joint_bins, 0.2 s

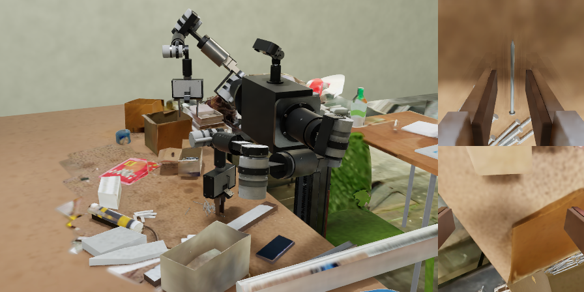R joints 45 63 -17 -109 129 83 7, 289 -307 229, -1 0 -100, 92 -40 -1, 73. L joints -13 65 13 -113 82 -79 -30, 343 269 19, 0 0 -100, 83 56 0, 18. Camera 857 1677 822, -32 -88 -34, -94 34 0

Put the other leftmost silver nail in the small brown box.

128 128 128 128 128 128 128 255 129 128 128 128 129 128 128 61
